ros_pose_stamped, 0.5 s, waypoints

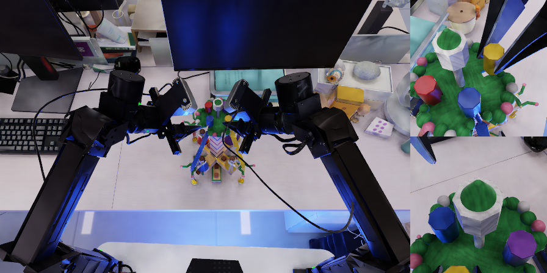R 339 -27 346, 30 76 -58, 93 -38 -1, 18. L 327 58 366, 33 -75 -57, -92 -40 -1, 41. Camera 13 3 945, 43 4 -90, 4 -100 -3
right_pose: {position: {x: 0.3386, y: -0.0271, z: 0.3461}, orientation: {x: -0.738, y: -0.495, z: -0.379, w: 0.259}}
right_gripper: {position: 0.0179}
left_pose: {position: {x: 0.3270, y: 0.0581, z: 0.3661}, orientation: {x: 0.741, y: -0.488, z: 0.388, w: 0.251}}
left_gripper: {position: 0.0409}

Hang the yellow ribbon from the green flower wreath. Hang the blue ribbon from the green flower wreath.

right_pose: {position: {x: 0.3445, y: -0.0229, z: 0.3441}, orientation: {x: -0.736, y: -0.495, z: -0.384, w: 0.256}}
right_gripper: {position: 0.0056}
left_pose: {position: {x: 0.3249, y: 0.0601, z: 0.3661}, orientation: {x: 0.740, y: -0.491, z: 0.384, w: 0.254}}
left_gripper: {position: 0.0419}
